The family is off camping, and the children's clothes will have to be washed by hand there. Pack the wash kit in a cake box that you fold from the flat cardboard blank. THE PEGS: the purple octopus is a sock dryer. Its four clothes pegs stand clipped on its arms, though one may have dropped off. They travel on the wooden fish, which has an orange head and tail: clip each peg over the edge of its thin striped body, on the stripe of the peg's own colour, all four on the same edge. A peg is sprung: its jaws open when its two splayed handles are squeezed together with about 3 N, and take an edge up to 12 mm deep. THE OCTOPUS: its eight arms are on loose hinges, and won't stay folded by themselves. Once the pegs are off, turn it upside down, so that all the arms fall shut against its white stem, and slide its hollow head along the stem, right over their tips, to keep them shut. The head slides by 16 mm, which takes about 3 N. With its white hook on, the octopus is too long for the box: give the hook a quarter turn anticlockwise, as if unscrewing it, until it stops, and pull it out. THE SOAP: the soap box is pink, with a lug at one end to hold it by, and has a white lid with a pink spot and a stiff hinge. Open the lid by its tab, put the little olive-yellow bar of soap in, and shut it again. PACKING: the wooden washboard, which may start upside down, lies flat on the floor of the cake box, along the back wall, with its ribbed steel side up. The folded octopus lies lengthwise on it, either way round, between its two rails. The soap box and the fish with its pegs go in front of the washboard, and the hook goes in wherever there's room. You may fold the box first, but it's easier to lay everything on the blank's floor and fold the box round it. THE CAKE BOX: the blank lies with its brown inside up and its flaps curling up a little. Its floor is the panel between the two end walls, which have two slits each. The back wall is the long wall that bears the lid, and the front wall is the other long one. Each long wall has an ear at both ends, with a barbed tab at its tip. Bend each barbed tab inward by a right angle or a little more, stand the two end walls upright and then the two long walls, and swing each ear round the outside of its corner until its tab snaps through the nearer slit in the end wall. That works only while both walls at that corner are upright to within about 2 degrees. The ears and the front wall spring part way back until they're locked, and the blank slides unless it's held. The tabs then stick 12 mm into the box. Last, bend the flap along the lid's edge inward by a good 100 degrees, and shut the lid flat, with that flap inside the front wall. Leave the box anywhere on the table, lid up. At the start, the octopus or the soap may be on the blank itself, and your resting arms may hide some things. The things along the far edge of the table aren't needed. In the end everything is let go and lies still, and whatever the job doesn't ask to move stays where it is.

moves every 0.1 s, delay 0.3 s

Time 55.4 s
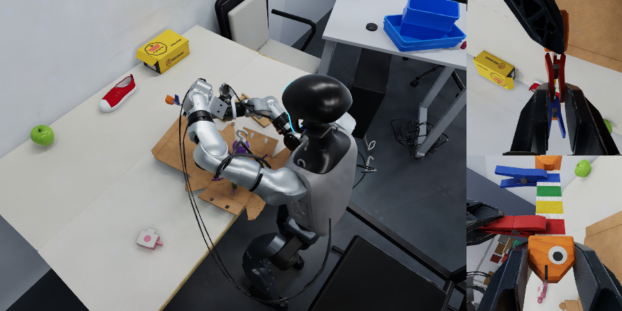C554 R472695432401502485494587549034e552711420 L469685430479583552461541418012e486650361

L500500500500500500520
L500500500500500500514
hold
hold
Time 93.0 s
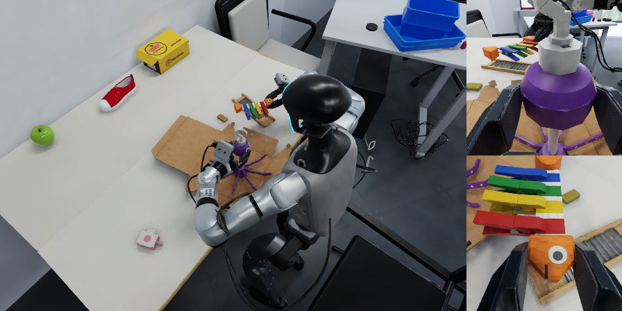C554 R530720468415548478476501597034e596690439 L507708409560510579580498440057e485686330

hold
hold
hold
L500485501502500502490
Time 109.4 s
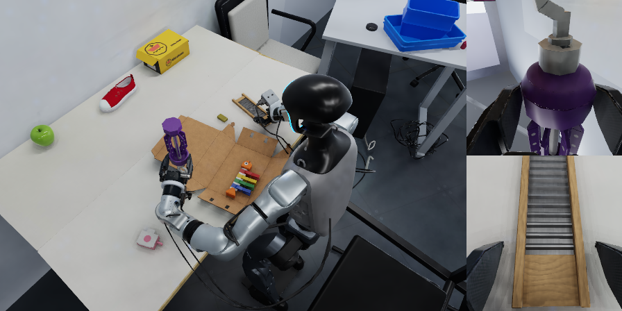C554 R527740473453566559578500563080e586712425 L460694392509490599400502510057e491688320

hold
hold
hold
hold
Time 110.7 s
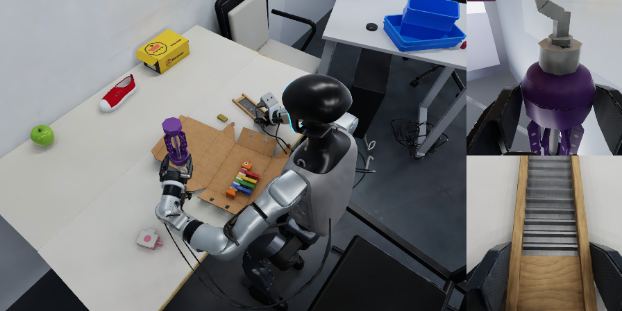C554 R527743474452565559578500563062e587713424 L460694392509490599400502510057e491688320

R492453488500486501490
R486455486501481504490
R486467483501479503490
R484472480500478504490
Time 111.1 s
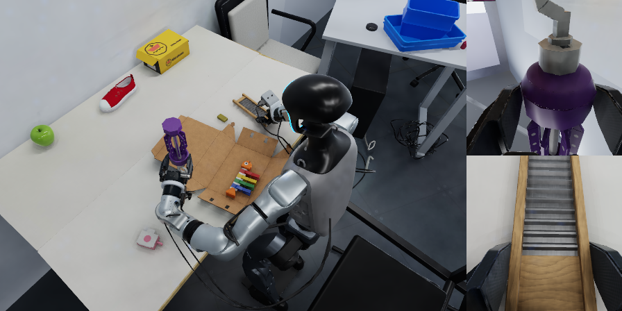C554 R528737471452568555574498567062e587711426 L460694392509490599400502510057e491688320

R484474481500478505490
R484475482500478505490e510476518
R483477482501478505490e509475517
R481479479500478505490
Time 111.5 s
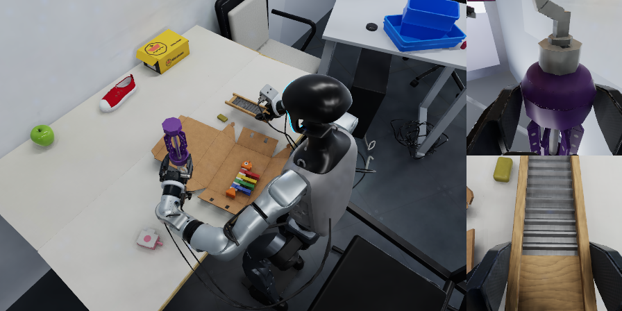C554 R524728465440568541555498583062e588706432 L460694392509490599400502510057e491688320

R481482478499477505490
R483483482501478505490
R484485484501478505490
R484486483501478505490
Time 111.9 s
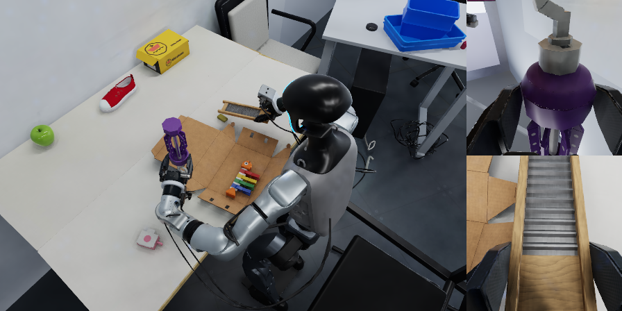C554 R520724457431569522530500595062e591699437 L460694392509490599400502510057e491688320

R484488484501479505490
R484490484501479505490
R484491484501478505490
R485492484502478504490
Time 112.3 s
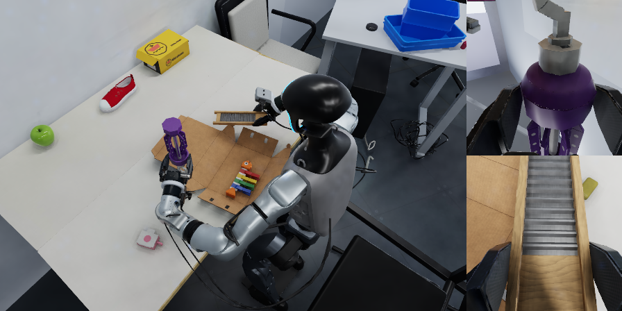C554 R517722450427568501503502600062e591693440 L460694392509490599400502510057e491688320

R486494483502478504490
R487496483502477504490
R487498484501477504490
R487500484501477504490
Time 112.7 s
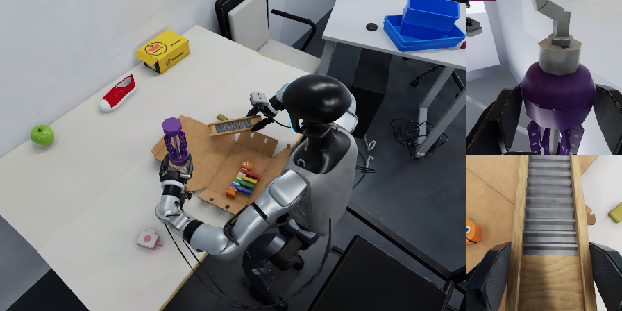C554 R513722443429567481477503597062e588690443 L460694392509490599400502510057e491688320

R487503482501478504490
R487504482501477504490
R487506482501477504490
R487508483501477503490
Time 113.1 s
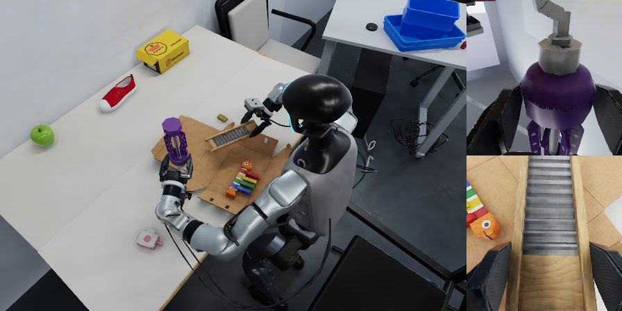C554 R509724436436567462452503588062e583690444 L460694392509490599400502510057e491688320

R489510484501479503490
R490508487501481503490
R492505490501485504490
R493499495501490504490
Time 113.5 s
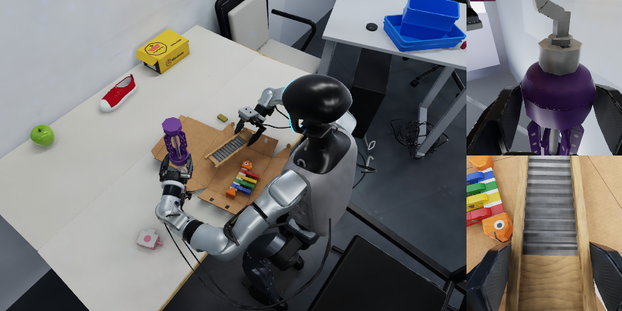C554 R506728429448566446430504572062e576693444 L460694392509490599400502510057e491688320

R493498496501492504490
R492496496501492504490
R492496495501491504490
R493497496501492504490
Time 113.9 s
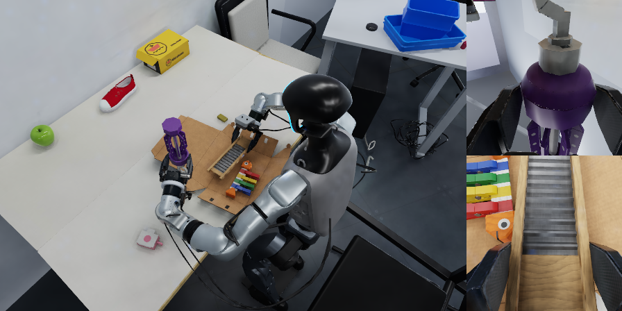C554 R505733425457566439420504560062e570695443 L460694392509490599400502510057e491688320

R492497495500492504490
R492496495500492504490
R492495497500493504490
R494493499500496504490
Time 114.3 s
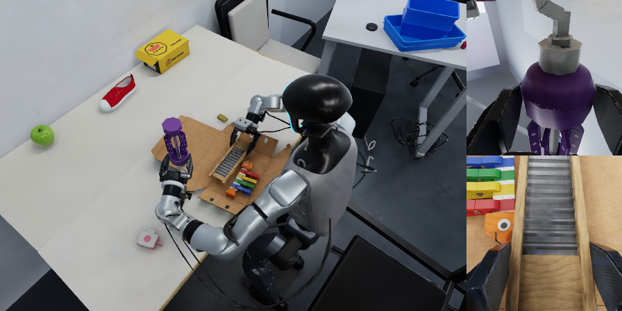C554 R504735423462566435415504553062e567696443 L460694392509490599400502510057e491688320

R495492500500498504490
R495490500500498504490
R495490500500498504490
R495491501500498503490
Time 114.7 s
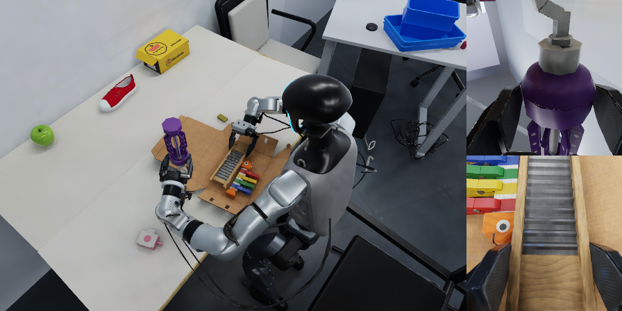C554 R503737422466566433413504549062e564696442 L460694392509490599400502510057e491688320

R495491501500498504490
R495492501500499503490
R497494500
R497496500
R498497500
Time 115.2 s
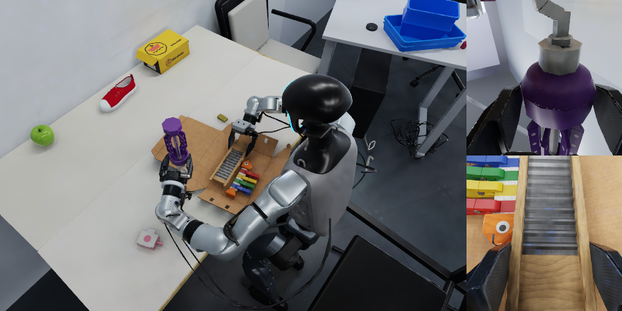C554 R503735422466566433412502547062e564696442 L460694392509490599400502510057e491688320

R499498500
hold
hold
hold
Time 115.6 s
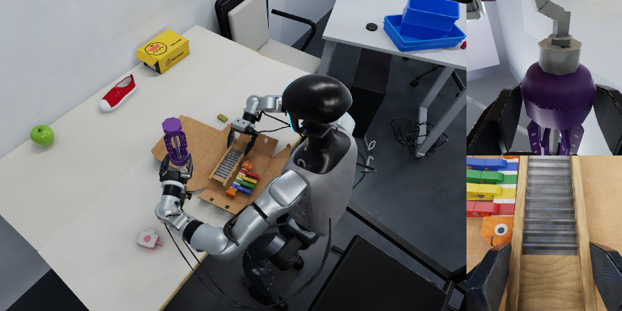C554 R502734422465565433412501547062e563696442 L460694392509490599400502510057e491688320

R500507499
R500512498
R501516499
R503516500
R503514500
R503513500
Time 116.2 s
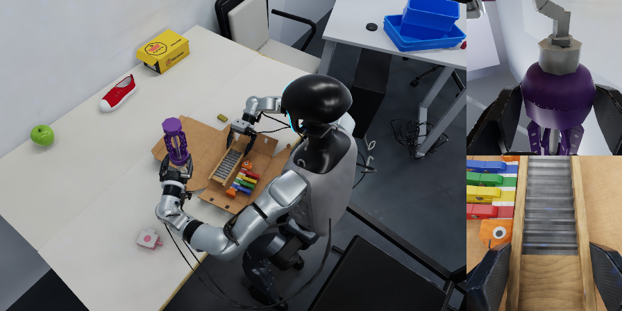C554 R501735421464564432411500546062e563697441 L460694392509490599400502510057e491688320

R503514500
R503513500
R503511500
R503510500
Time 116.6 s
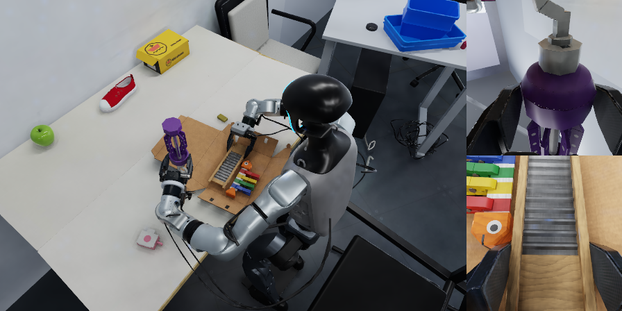C554 R501739421464564432412500547062e562698440 L460694392509490599400502510057e491688320

R503508500501500499514
R503507499501500499508
R504506500
R504507500
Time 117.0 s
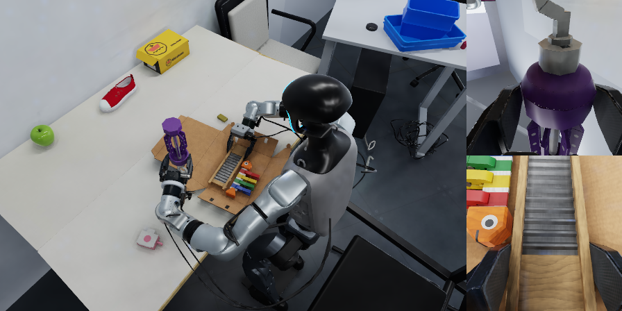C554 R501740421464564432412500547063e562699440 L460694392509490599400502510057e491688320

R505507500501501497500
R505507500501501497500
R504506500
R503504502
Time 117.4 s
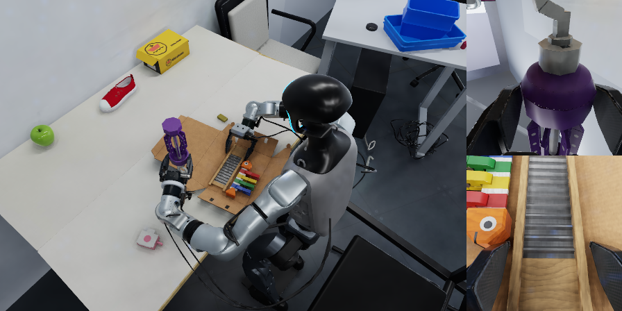C554 R501740421464564432411499546070e562699440 L460694392509490599400502510057e491688320

R502503502
R501502501
hold
hold
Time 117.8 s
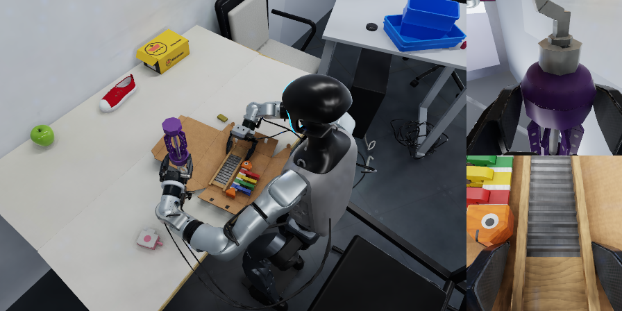C554 R502742421465565433412500547070e562699440 L460694392509490599400502510057e491688320

hold
R499485501
R498470502
R495457501
R494466498498500502500
R496466499497501502500
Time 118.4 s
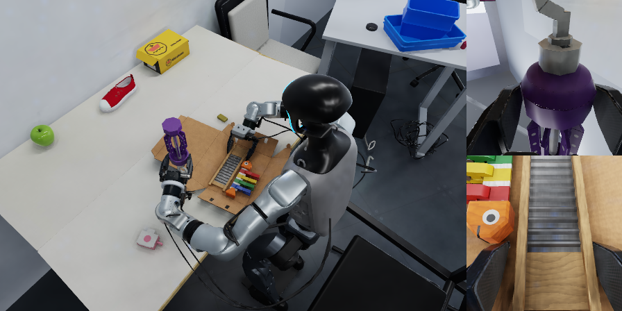C554 R502740422465566434412501548070e563698440 L460694392509490599400502510057e491688320

R497461502497502503500
R496453503497503503500 Le497493501
R497465500497502503500 Le497492501
R497465500497502502460 L506501505501502500490
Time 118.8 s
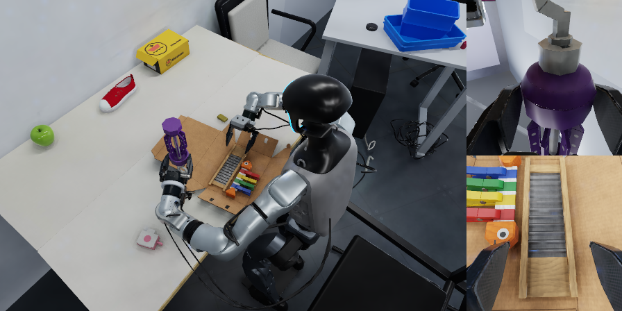C554 R501729423464566434413501549070e564694443 L460694392509490599400502510057e491688320

R497461503497502503460 L512503510501504499490
R497453504498503503460 L516501514500506500490
R498466502498502503464 L513501511499505501490
R498466501497502502477 L513502511499505501490
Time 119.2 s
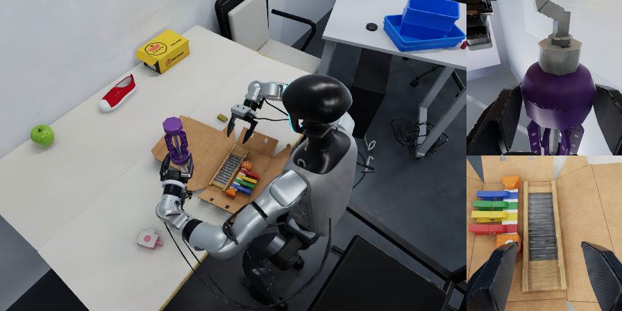C554 R501717424461564434414501552046e565689446 L461694393511490599401502511057e490686321

R497461501497503503495 L515503513499506500490
R496453503497504503500 L518503515500507500490
R498466501497503503500 L513503511499505500490
R497466500497503503500 L513503511499505501490e495494506
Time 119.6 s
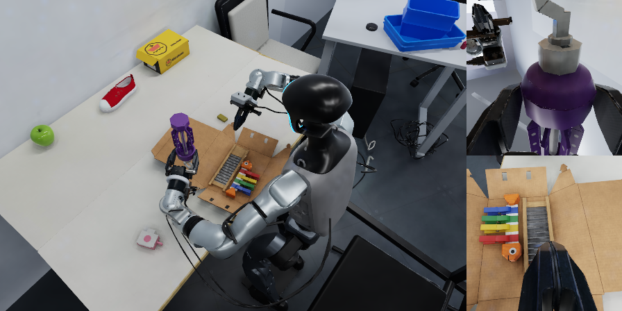C554 R500706425457562434416500555000e565684447 L465694397516490598401502517057e490687322

R496462499497504503500 L515502513499505501490e494493507
R495454499497504503500e496474501 L518502514500506500490
R497467499497503502500e498480501 L512503509500504499490
R496469499496504502500 L513502510500505500490
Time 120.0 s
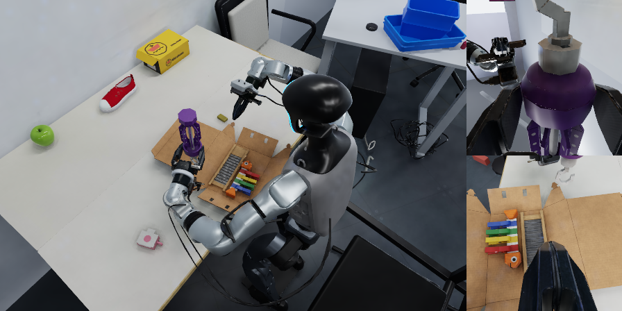C554 R499694426453559435419500558000e564678448 L470695402523490597403501523057e489688324

R495466497496505502500 L515502512500506500490
R493457497496506503500 L518503515499507500490
R495468498496505503500 L513503511499505500490
R493469495495505503500 L513503511499505501490e494495509
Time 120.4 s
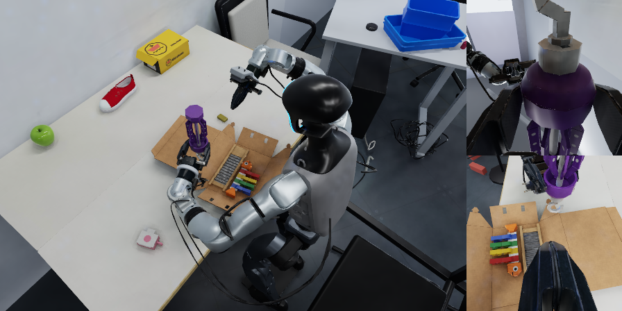C554 R498681425449557435421499562000e562671448 L474695406528489595404501528057e487688326

R490465491495506503500 L515502512500505501490e494494511
R488459489495507504500 L517502513500506500490
R492471493496505503500 L512503509500504499490
R491479491496505502500 L507502505
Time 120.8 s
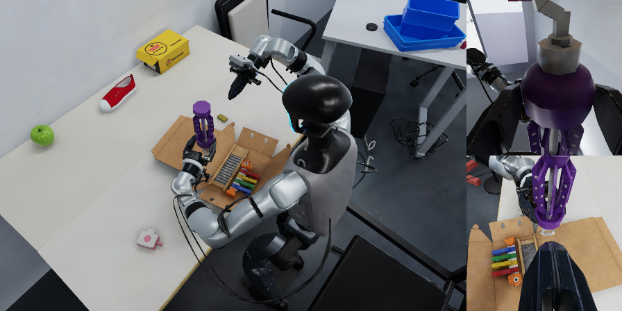C554 R495670424443553437426499567000e560666447 L479696410534490593406501535057e486688329

R490483488496505503500 L503501502
R490484486496505503500 L502500501
R492485488497504503500 Le497492503
R493486489498503503500 Le496491503
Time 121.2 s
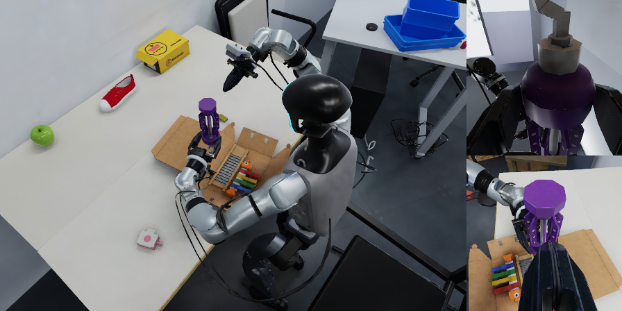C554 R491661421437549440431500572000e556661446 L483696413538489592408502538057e485688332

R495489491498502502500
R496490492498502502500
R496490492498501502500
R496490492498501502500
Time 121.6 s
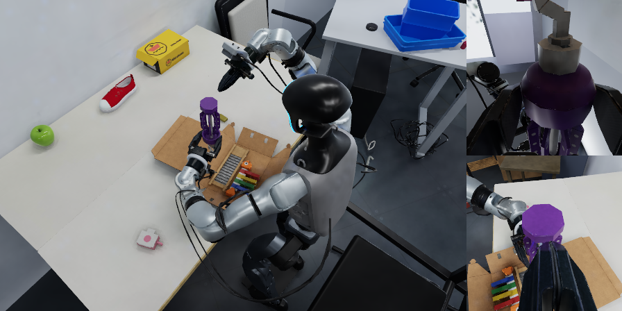C554 R488657418433546442435500576000e552660444 L483696413539490592408501539057e484686333

R495490492498501502500e499493498
R497492495e502493499
R499495496
R499497498 Le498495502
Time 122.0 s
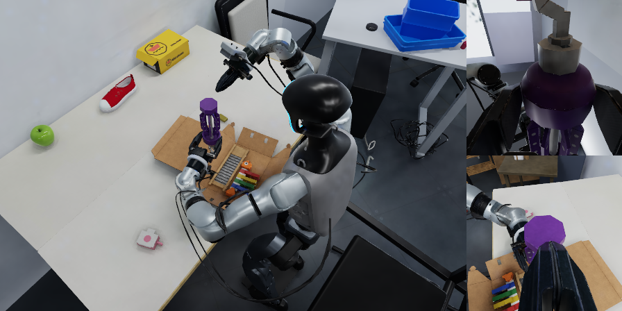C554 R487655415431545444437501578000e550660443 L483697413539490592408501539057e484686333

R499496498 Le498495502
R499496499
R500496498 L500503499
R500497499
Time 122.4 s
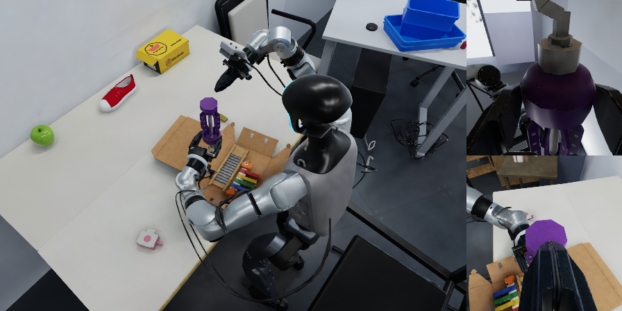C554 R486655415430544443437501578000e551658443 L483696413539490592408501539057e484685333

R500498499
hold
hold
hold
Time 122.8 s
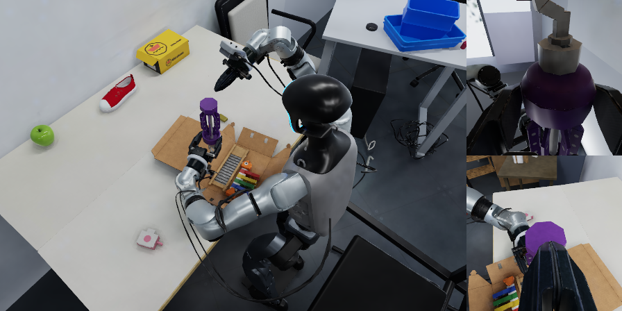C554 R486654414430543443437501578000e551658443 L483696413539490592408501539057e484685333

hold
hold
hold
hold
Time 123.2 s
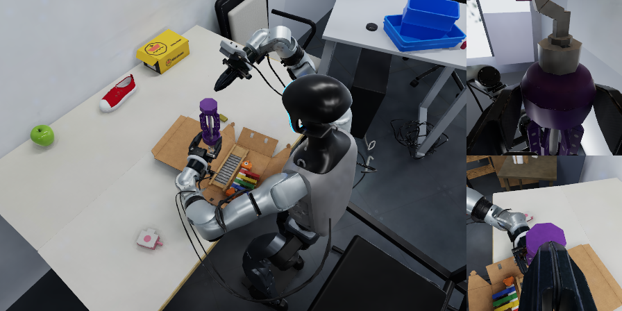C554 R486654414430543443437501578000e550658443 L483697413538490592408501539057e484685333

hold
R495505495
R490510490
R487514487
R487515487
R492514492
R497514497
R500513501
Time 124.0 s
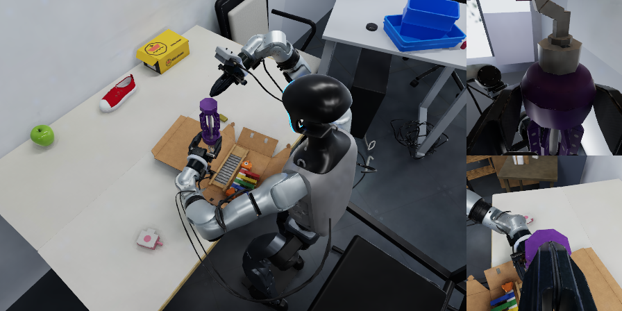C554 R483657411430543443437501578000e548660442 L483697413538490592408501539057e484685333

R500513499e506506505
R500512499e507506505
R501516499
R501518500
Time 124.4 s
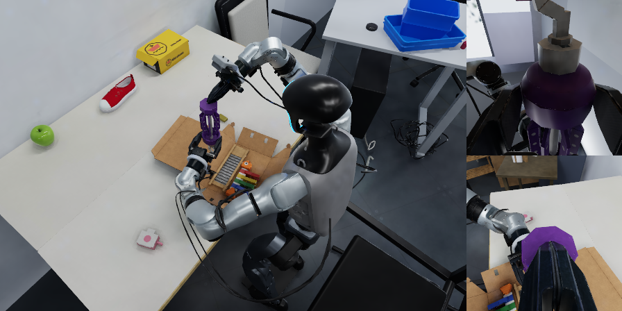C554 R481661410430543443438501578000e546664442 L483697413538490592408501539057e484685333

R501517500
R508498506
R515481512
R520468517
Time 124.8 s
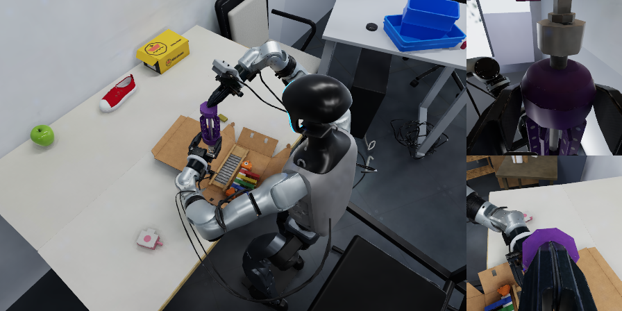C554 R481665409429542443437500578000e548665443 L483697413538490592408501539057e484685333

R520466517
R512481512
R504496508
R501504504
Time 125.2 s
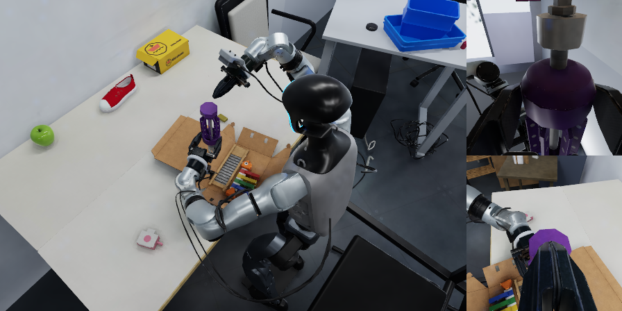C554 R486656412430542443437499577000e551661444 L483697413538490592408501539057e484685333

R500503503
R500503503
R500503503
R500502502
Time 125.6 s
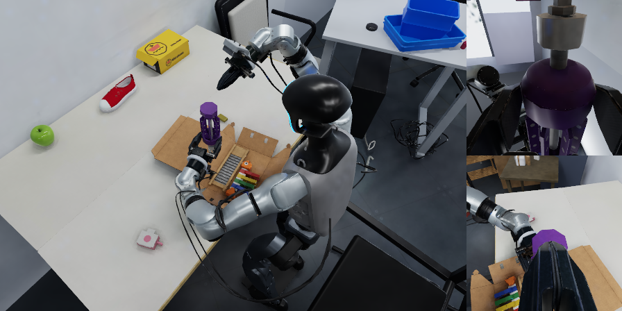C554 R488653414430542442437500577000e553657444 L483697413538490592408501539057e484685333

R500502502
R500502502
hold
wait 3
L500500501497497492490
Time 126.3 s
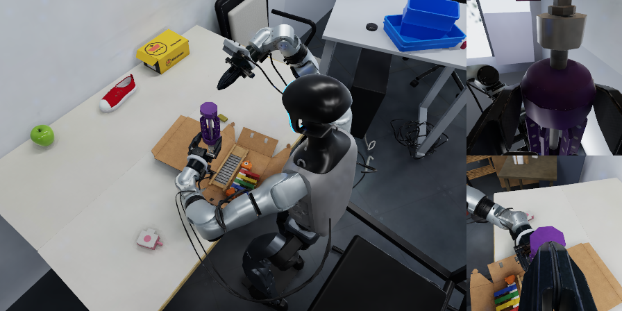C554 R488654415430543443437501578000e553657444 L483697413538490592408501539057e484685333

L500499501495494485490
L500501501493492480490
L501504500492492478490
R502501502500501499500 L501505500492492477490
R504501505499501497500 L501505500492492477490
R506502507499501495500 L501505500492492478490
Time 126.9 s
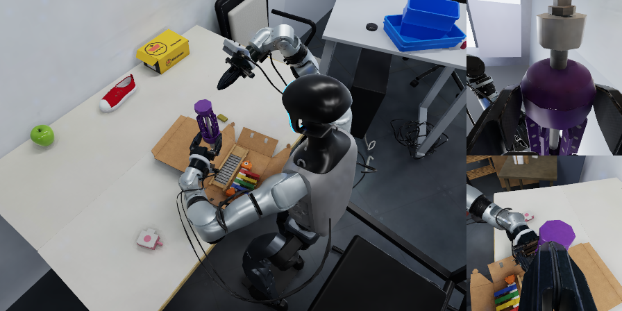C554 R488654415430543443437501578000e553657444 L483695414530488595407517531057e484683331

R506503507499501494500 L502505499492493478490
R506502507499502494500 L502505499493493478490
R506502507498502494500e509490499 L502505499493493478490
R506502507498502494500e509489499 L502504499493492478490
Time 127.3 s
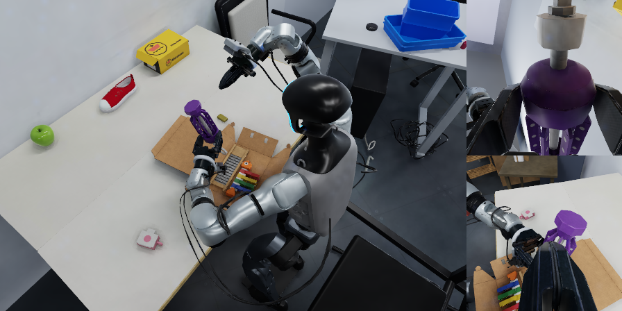C554 R490654417431545443438504578000e555656444 L482695414516490598412543519057e485681328

R507502505498500494500 L502504499493492478490
R506503504498500494535 L503504499493493478490
R506501506498501495535 L503504500493493478490
R506501507499501495524 L503504499493493478490
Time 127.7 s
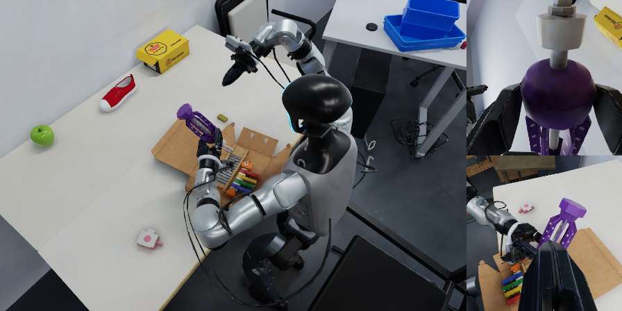C554 R492655420432549445441509580000e557654444 L482696414504495600425566506057e486680326

R506502507499501494506 L503504499493493479490
R506502508499502494500 L502503499493493479490
R506502508498502494500 L502503499493492479490
R506502507498502495500 L502502499493492479490e502503498
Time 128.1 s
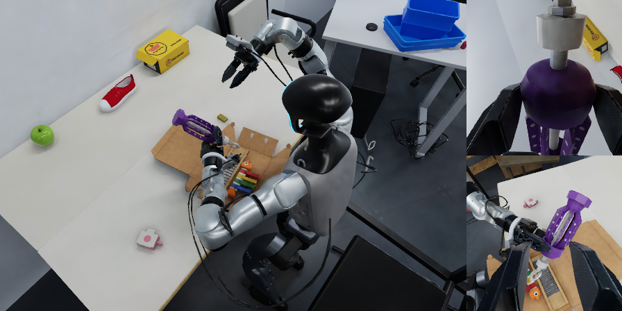C554 R494656422436552444442515580034e559652444 L482696414494503600445583494057e486678325

R505502507499502495500 L503501500494492479490e501504499
R505502507499502494500 L503500500495493479490
R505502507499502494500 L503499501495493480490
R504504507498502494500 L503501500494493480490
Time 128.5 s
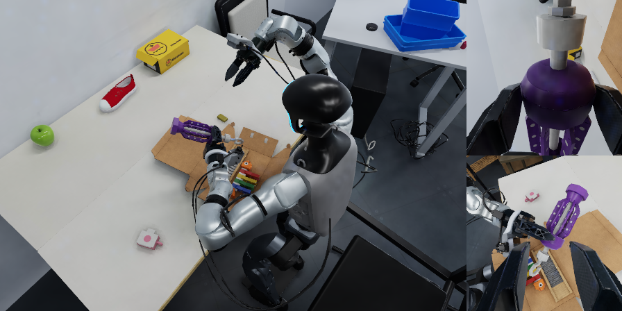C554 R496657425438555444445520581035e559650443 L482697414485515598470593481057e486678324

R504504506498502494500 L503501500494493479490
R503504505499502495500e503492497 L503501500494492479490
R503505504499502495500e503492496 L502501500494492479490
R501508500498501495500 L502501500494492480490
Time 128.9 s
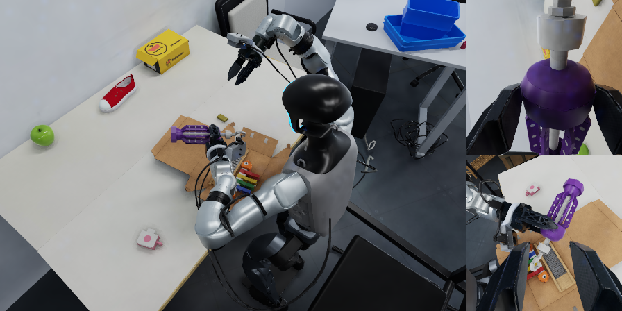C554 R498658427441558444448525581035e560649443 L483697414481526594496596472057e486678325

R499510499498501494500 L501501499494492480490e497509509
R498509498498501494500 L502500500495492480490e497511511
R497510498498501494500 L500499500495492480490
R497509498498501494500 L499500499494492481490
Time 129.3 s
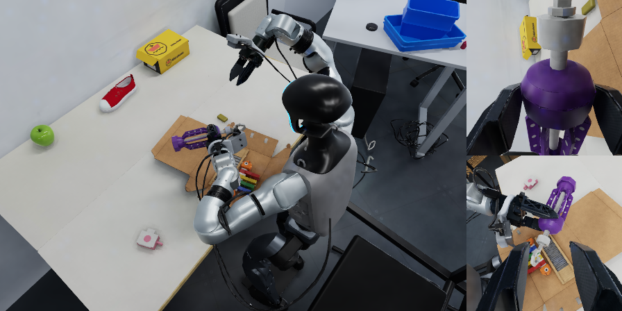C554 R499661429443562445452529583035e560647442 L483698414480539590525591466057e484679328

R497510498498501494500 L499500499494491481490
R498511499498502494500 L498501499494491480490
R498511499498502494500 L497501499494491480490
R498511499498502494500 L497501500494491480490
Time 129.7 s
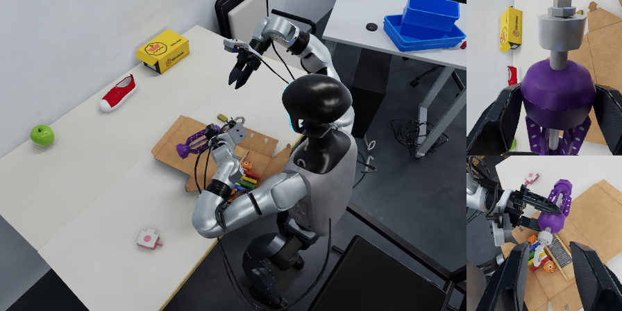C554 R498664428447564444454534582035e558648441 L485698414483551585550578463057e483682333

R497511499498501494500e496496496 L497500500494490480490
R497511499498502494500e496496496 L498501500494490480490
R497510498498501495500 L497501499494490480490
R497510497498501495500 L497500500494490480490
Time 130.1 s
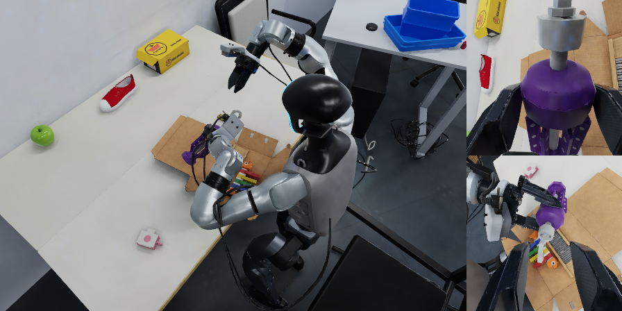C554 R498668429451567444459538583035e557648441 L485698414490561579571560463057e482683339

R497510498498501495500 L497500500494490480490
R498507498498501496500 L497500500496493487490
R499506498498501496500 L496501500499496494490
R498506498498501496500 L497500501
